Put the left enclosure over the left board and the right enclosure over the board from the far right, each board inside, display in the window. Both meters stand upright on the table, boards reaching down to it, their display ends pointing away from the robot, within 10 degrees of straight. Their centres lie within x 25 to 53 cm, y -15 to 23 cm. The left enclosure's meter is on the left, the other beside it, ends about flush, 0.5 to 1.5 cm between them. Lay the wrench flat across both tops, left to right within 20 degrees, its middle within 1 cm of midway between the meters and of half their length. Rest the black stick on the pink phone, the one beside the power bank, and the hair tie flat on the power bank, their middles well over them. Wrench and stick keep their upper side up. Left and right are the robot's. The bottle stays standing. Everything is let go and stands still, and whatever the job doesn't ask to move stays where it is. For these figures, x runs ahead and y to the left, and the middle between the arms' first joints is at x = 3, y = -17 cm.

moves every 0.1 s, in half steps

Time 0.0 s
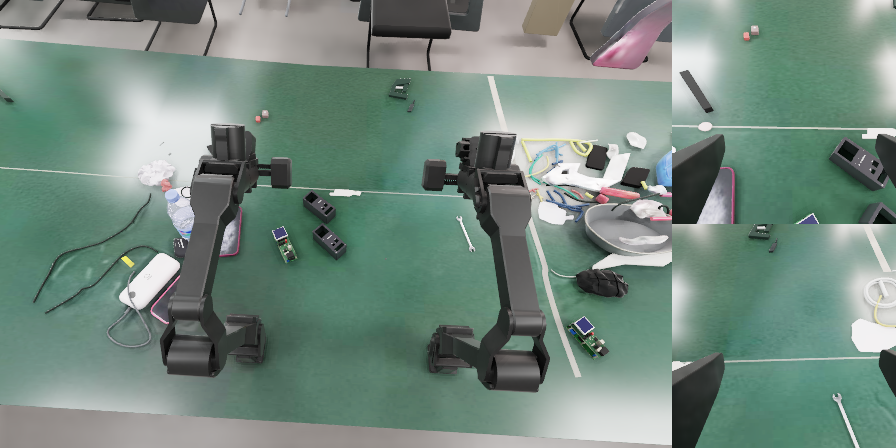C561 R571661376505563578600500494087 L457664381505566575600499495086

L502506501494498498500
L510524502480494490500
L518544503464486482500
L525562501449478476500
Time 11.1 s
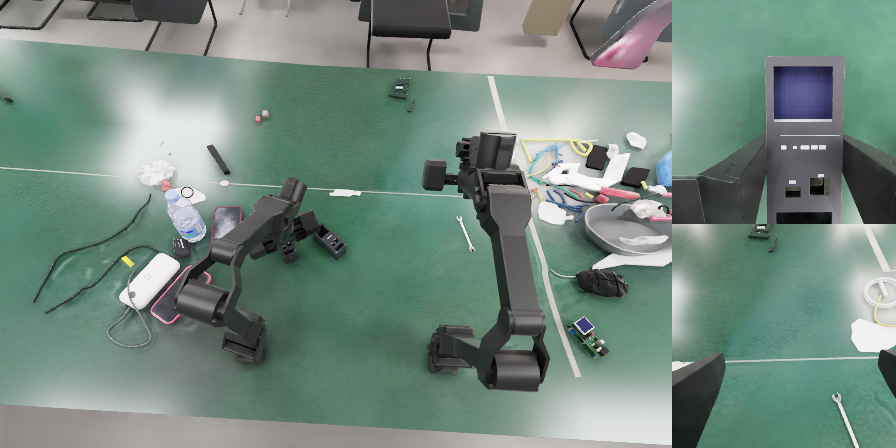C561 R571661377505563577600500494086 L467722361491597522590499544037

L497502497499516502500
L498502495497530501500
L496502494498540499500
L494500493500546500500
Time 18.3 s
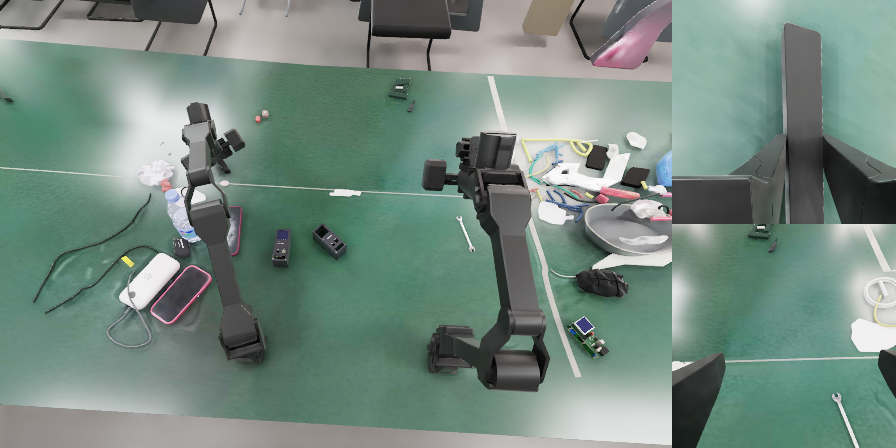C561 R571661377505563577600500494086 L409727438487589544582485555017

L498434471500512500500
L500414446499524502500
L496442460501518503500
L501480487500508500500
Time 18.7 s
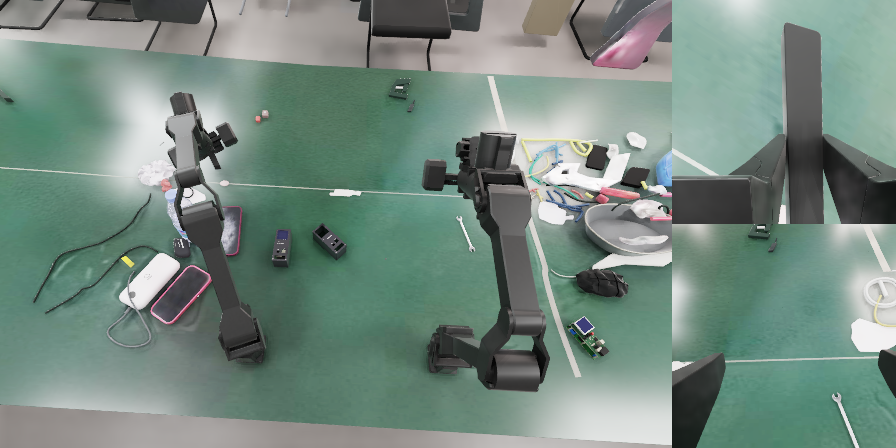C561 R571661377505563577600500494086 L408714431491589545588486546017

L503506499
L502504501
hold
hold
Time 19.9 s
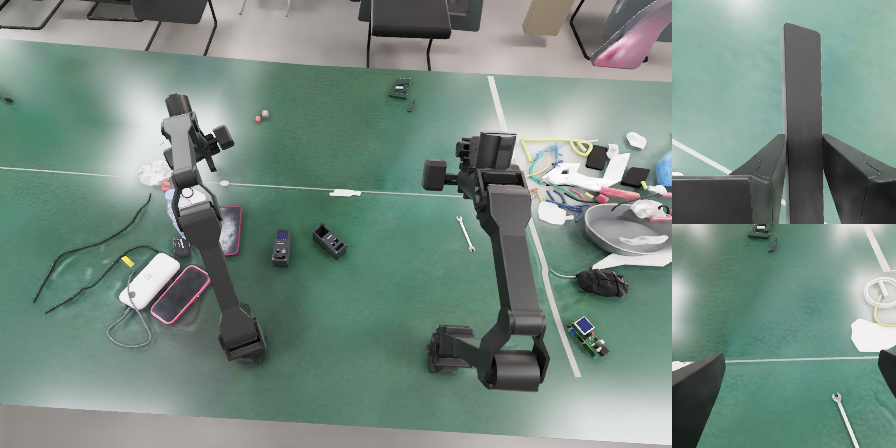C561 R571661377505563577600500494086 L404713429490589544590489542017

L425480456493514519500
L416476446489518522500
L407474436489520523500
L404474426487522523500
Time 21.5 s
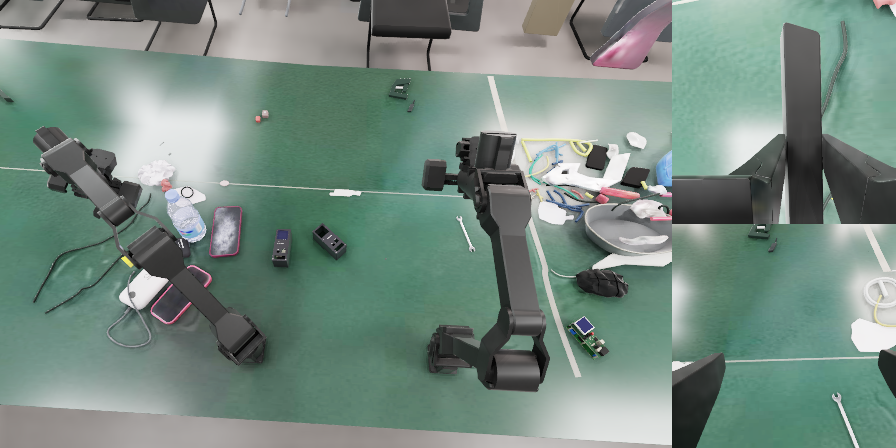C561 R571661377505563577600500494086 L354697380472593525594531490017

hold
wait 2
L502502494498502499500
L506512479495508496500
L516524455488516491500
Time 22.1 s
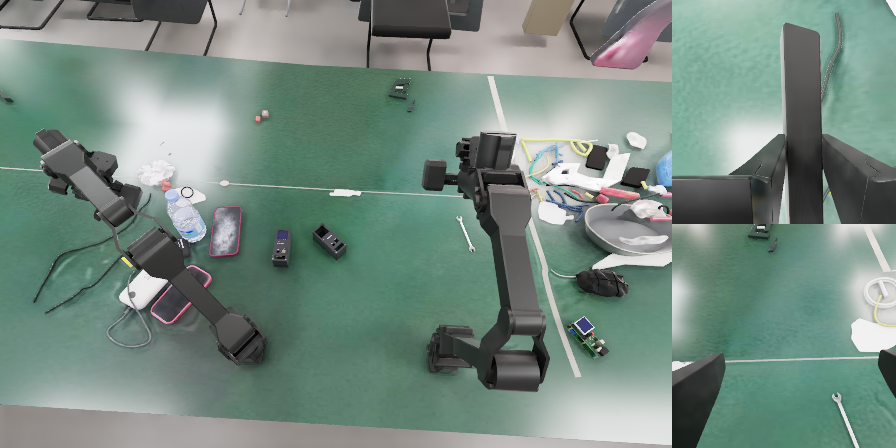C561 R571661377505563577600500494086 L355698377474594524595529486017

L524534432484522485500
L537544416484528481500
L549550403485532477500
L562552396487536473500
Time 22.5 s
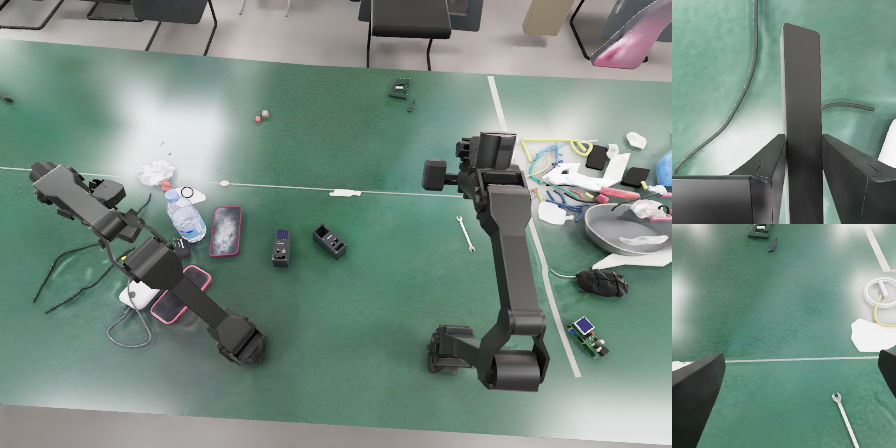C561 R571661377505563577600500494086 L364706359493598518593513465017

L578550395492538471500
L588546395496538471500
L595544400501536470500
L601538413507532471500
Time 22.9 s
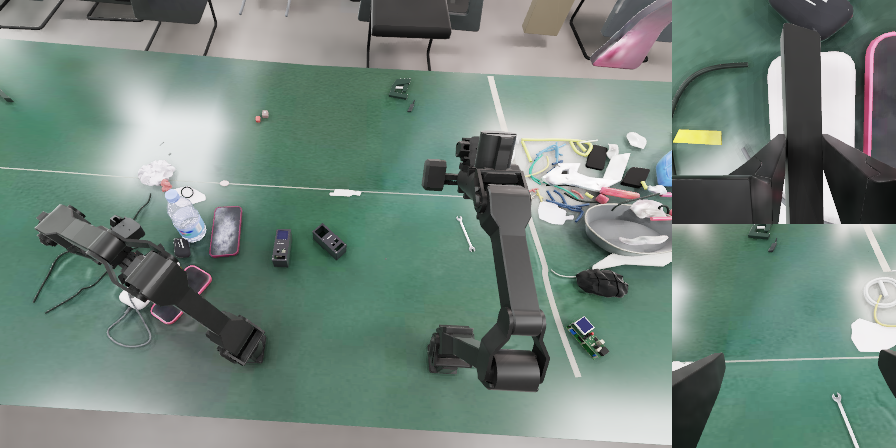C561 R571661377505563577600500494086 L382714339518597517582495443017

L599532427511528472500
L591524439511524477500
L578518453512520481500
L561512466510514487500
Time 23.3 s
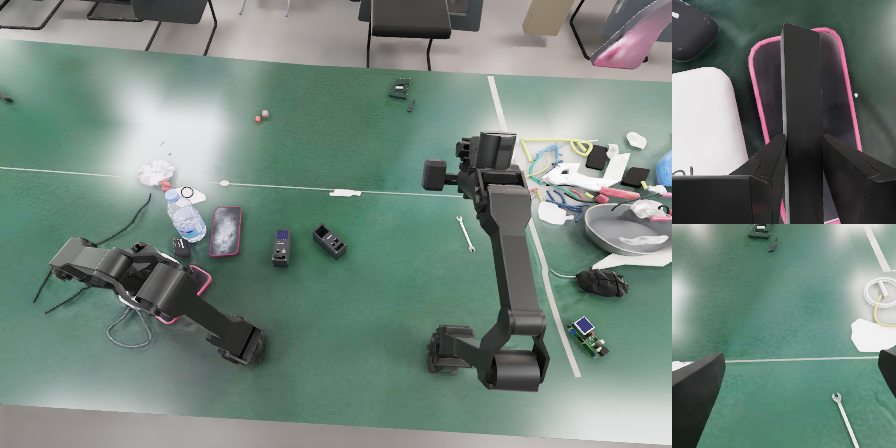C561 R571661377505563577600500494086 L399718328535591521571489430017

L537508482507508492500
L516502493
hold
hold
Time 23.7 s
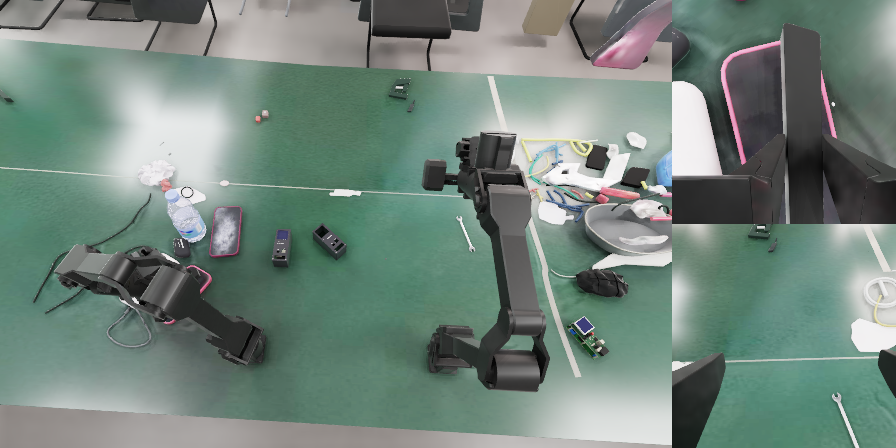C561 R571661377505563577600500494086 L402719326537590522569489428017

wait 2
L500516500
L497542501
L500550500
L498530499
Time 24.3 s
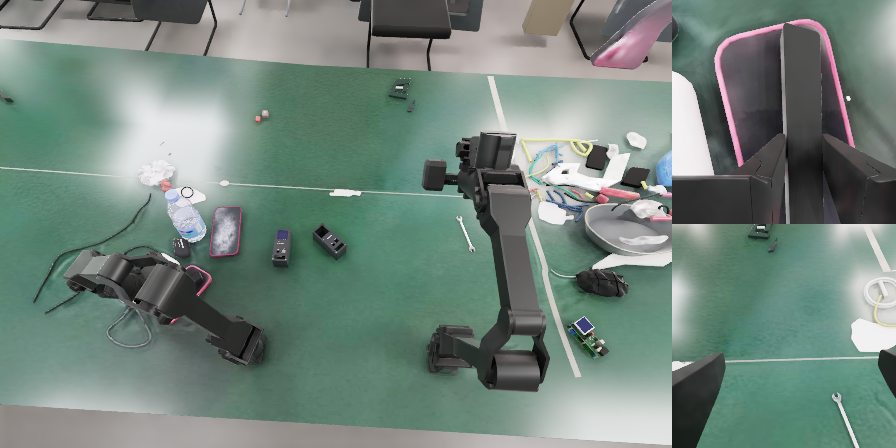C561 R571661377505563577600500494086 L402725326537590523569490428017

L500506500
hold
hold
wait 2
L500500500500500500540
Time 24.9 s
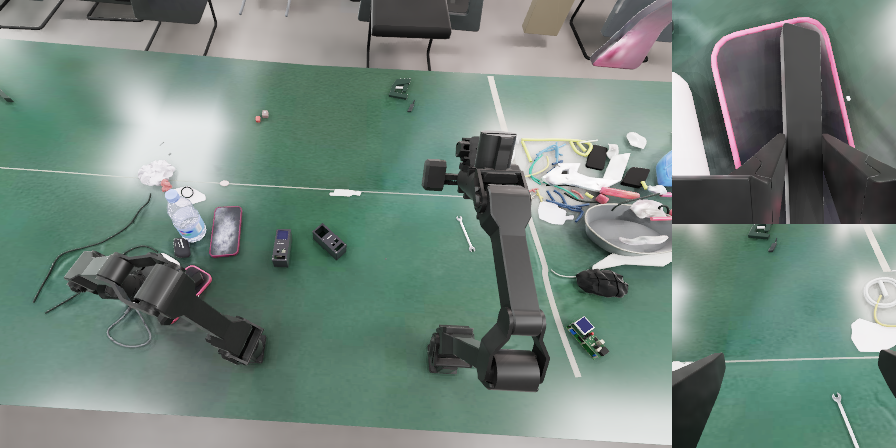C561 R571661377505563577600500494086 L402726326537590522569489428023

L500500500500500500540
L502500501500500500528
L500500500500500500507
L501474498
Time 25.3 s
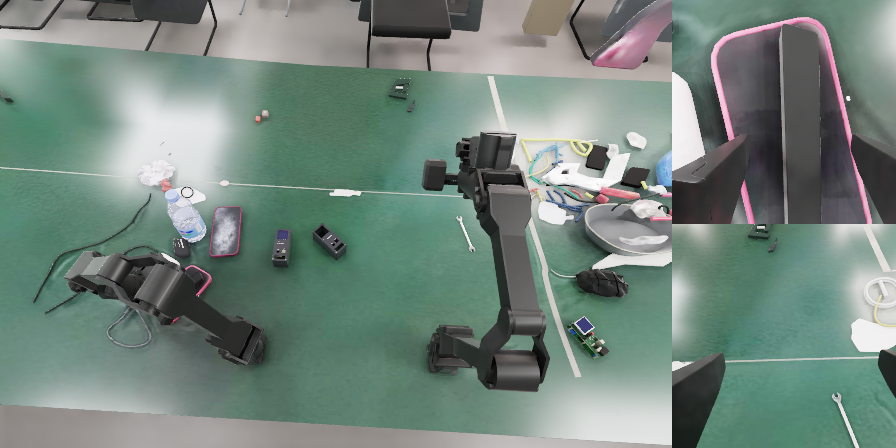C561 R571661377505563577600500494086 L402725326537590522569489428058

L501450498
L482430534499504513500
L466424566498506527500
L459422583498508533500
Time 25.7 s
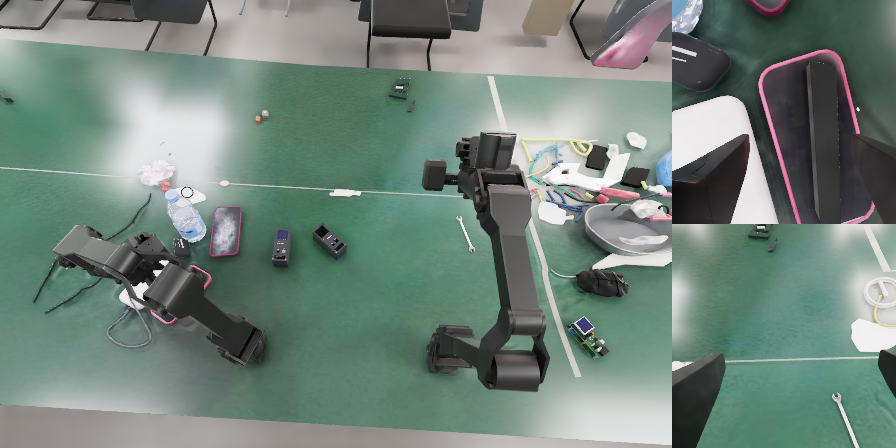C561 R571661377505563577600500494086 L398712334528594520567496426058

L457422582498508533500
L457422582498508532500
L457422582496508531500
L456422579498508533500
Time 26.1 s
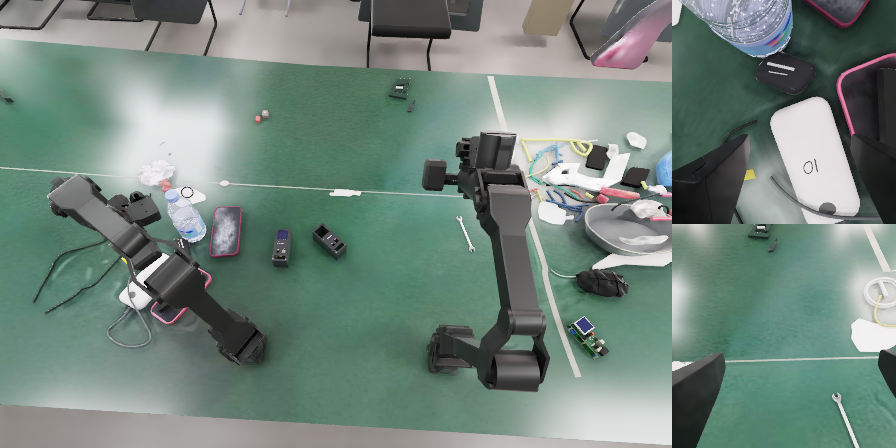C561 R571661377505563577600500494086 L389696351507598517562509422058

L456424579498508533500
L455422581498508533500
L457422582498508532500
L475454546499504519500
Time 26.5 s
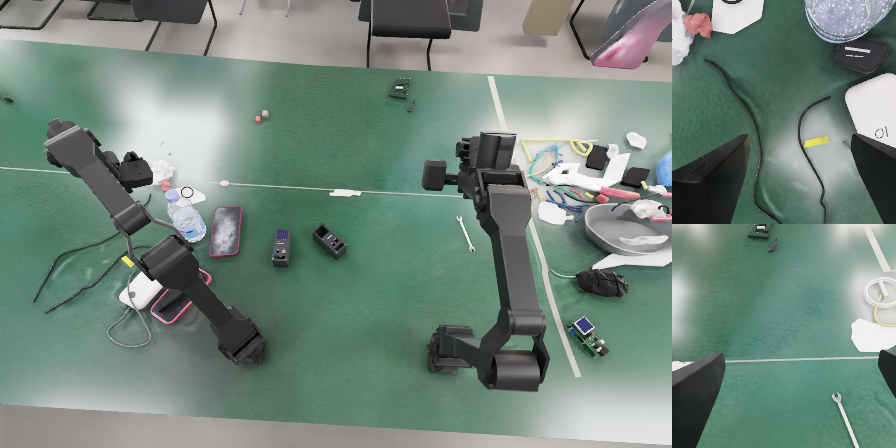C561 R571661377505563577600500494086 L380682367486598516553521418058

L492488514498500506500
hold
hold
hold
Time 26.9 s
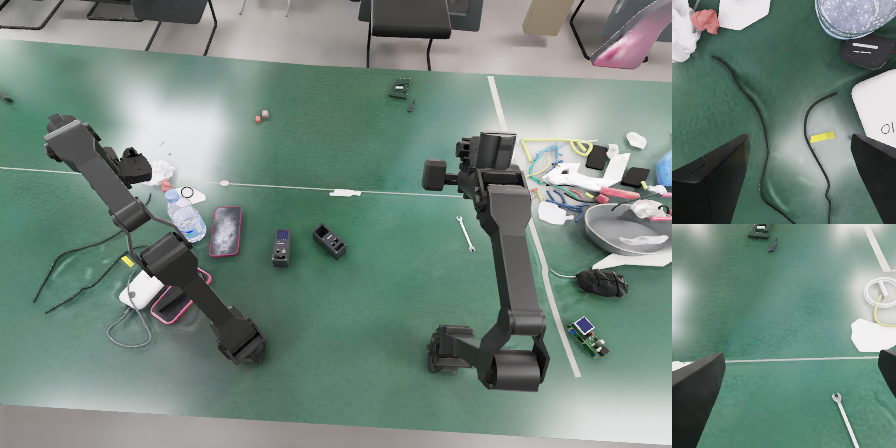C561 R571661377505563577600500494086 L379682367485598515553521418058

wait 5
L502498501
L501498503503492499500
L500496506505484498500
L500498511508476497500
L501494513510468497500
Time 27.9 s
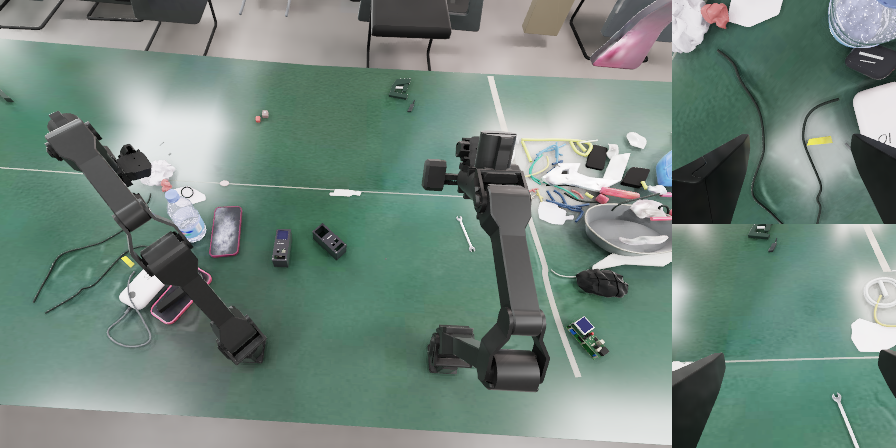C561 R571661377505563577600500494086 L379681369484597516563523426058

L502494516510462495500
L502492518513460494500
L503492520516458493500
L503492520516454493500
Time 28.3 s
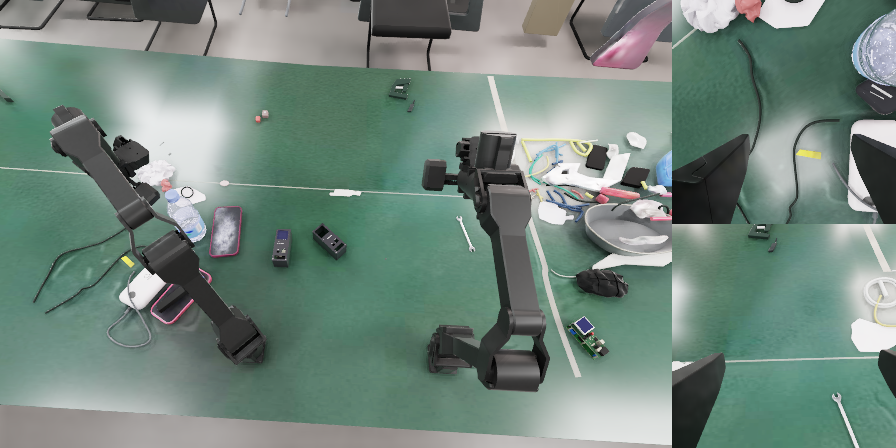C561 R571661377505563577600500494086 L380680373482596520582526449058

L503490520516454491500
L503492520516454491500
L505492521516456491500
L503492519516458491500
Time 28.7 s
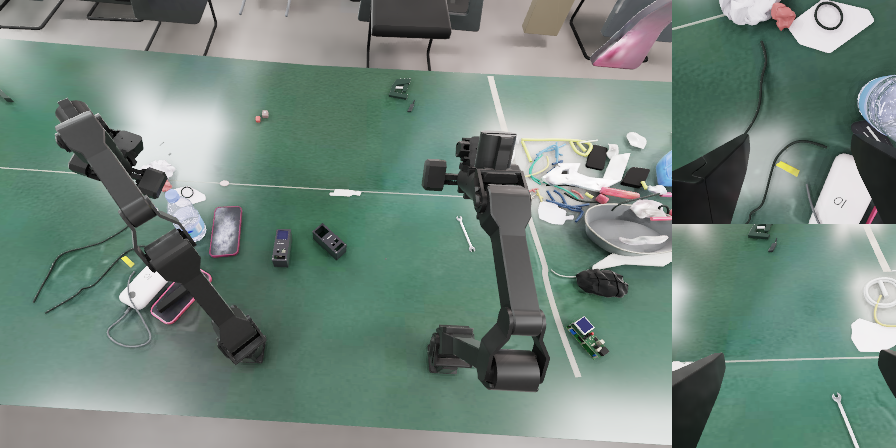C561 R571661377505563577600500494086 L380678377480595524595525481058

L503492519514464491500
L502494516513466490500
L502494512511472494500
L503496508509480495500
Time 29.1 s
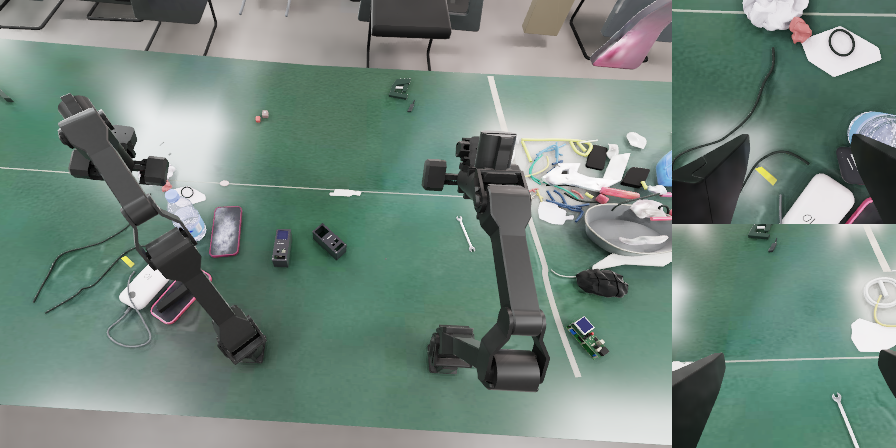C561 R571661377505563577600500494086 L381677379478594526598521504058

L502498505505490498500
hold
hold
hold
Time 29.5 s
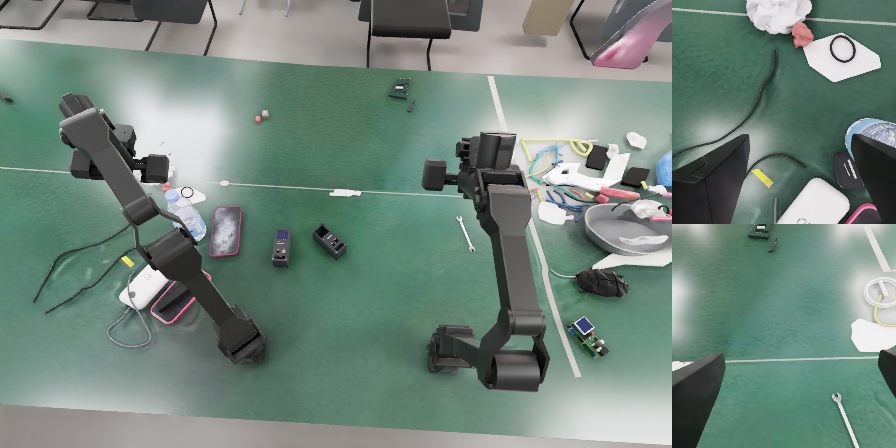C561 R571661377505563577600500494086 L381677380478594527598521507058

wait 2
L500508506499496497500
L501532526499490491500
L504564551499482487500
L511594571497474481500
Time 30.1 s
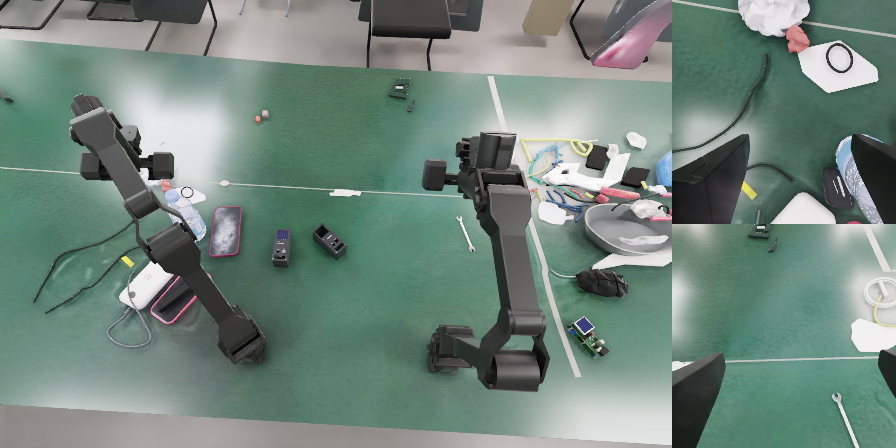C561 R571661377505563577600500494086 L382685387482595524598515516058

L518616580496468477500
L522628580494466478500
L531630574493468480500
L532618560494470483500
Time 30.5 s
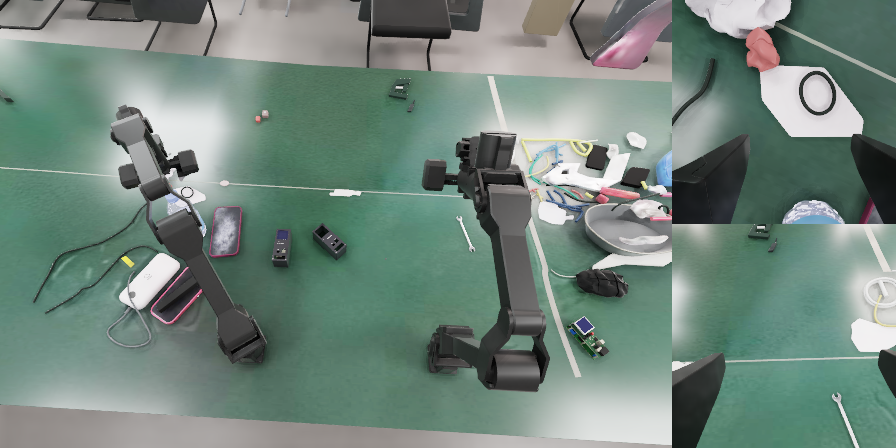C561 R571661377505563577600500494086 L387711401490598516593503538058

L528594543494476487500
L518558524497484492500
L506524511499494497500
L503504503
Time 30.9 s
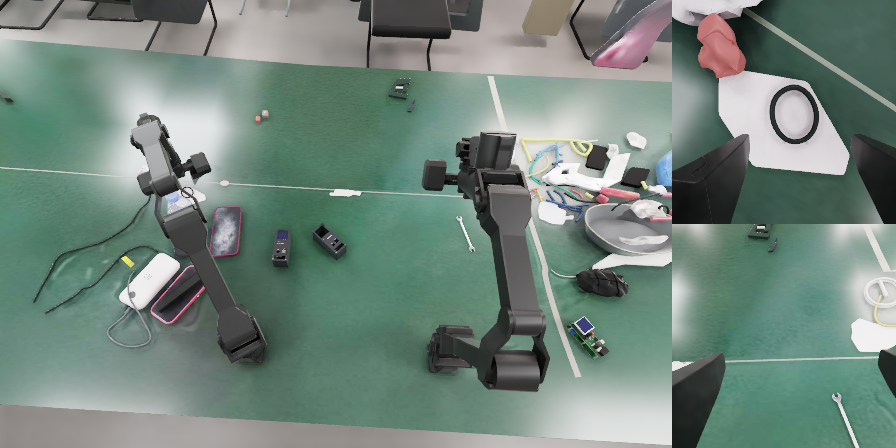C561 R571661377505563577600500494086 L390721405493599513588500547058

hold
hold
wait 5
L496516505500488500500
L489542511501468498500
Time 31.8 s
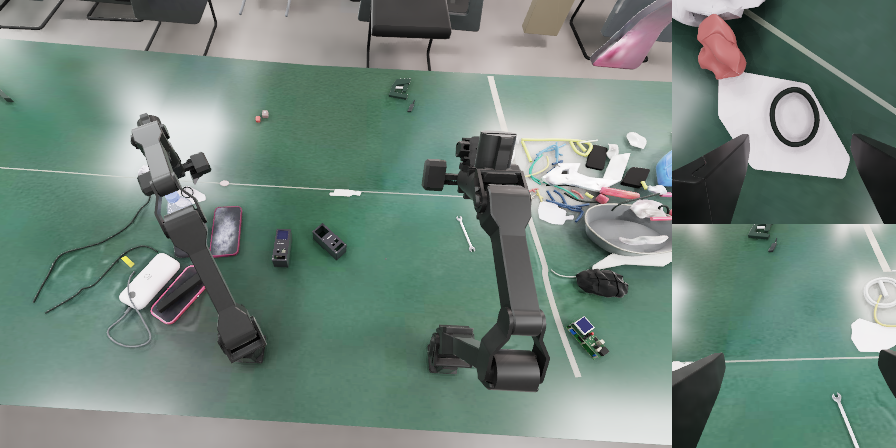C561 R571661377505563577600500494086 L390723406493599513586500551058

L490550513501464498500
L494528509500480500500
L497508501
hold
